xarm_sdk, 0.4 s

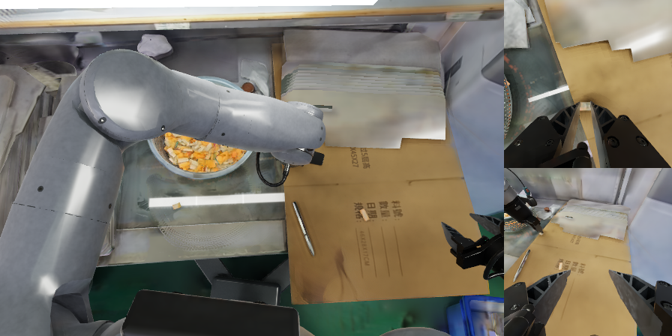R 254 -407 170, 66 26 -71, 38 -93 1, 59. L 397 -83 24, 17 -3 -98, -16 -99 0, 16. Camera 95 -22 824, 33 4 -94, 11 -99 0
right.set_servo_cartesian([254.5, -406.7, 170.4, 179.5, -45.0, 22.4])
right.set_gripper_position(611)
left.set_servo_cartesian([396.6, -83.0, 23.7, -179.9, -10.1, -9.2])
left.set_gripper_position(162)

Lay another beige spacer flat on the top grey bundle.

right.set_servo_cartesian([254.5, -406.8, 170.6, 179.5, -44.9, 22.5])
right.set_gripper_position(618)
left.set_servo_cartesian([396.8, -83.0, 42.0, -180.0, -10.1, -9.1])
left.set_gripper_position(90)
